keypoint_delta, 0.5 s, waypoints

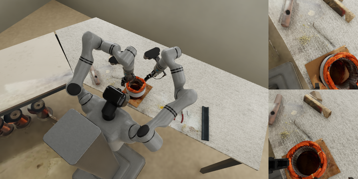R 104 925 638, -23 94 23, 85 7 53, 66. L -38 920 599, -3 98 18, 85 -7 53, 66. Camera 1125, 0 86 51, 100 0 0

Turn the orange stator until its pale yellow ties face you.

R461579534507501503494500494 L499583514493500496507498505
